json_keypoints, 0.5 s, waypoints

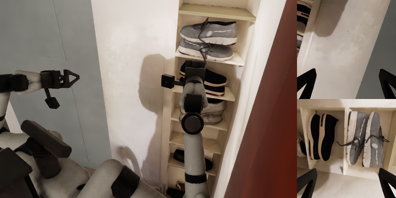R 560 -165 252, 86 47 -21, 18 11 98, 89. L 320 256 199, 93 1 -36, -13 94 -31, 89. Base. Camera -168 -514 736, 64 48 -60, 61 -80 0
{"right": {"points": [457.6, -221.5, 278.0, 550.4, -171.2, 199.1, 570.6, -159.4, 305.5]}, "left": {"points": [208.3, 254.8, 241.9, 313.1, 307.7, 182.0, 327.4, 204.8, 215.6]}, "base": [0.0, 0.0, 0.000]}

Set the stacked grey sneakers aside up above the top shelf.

{"left": {"points": [208.3, 254.8, 242.0, 313.1, 307.7, 182.0, 327.4, 204.8, 215.6]}, "base": [23.2, 5.1, 0.000]}
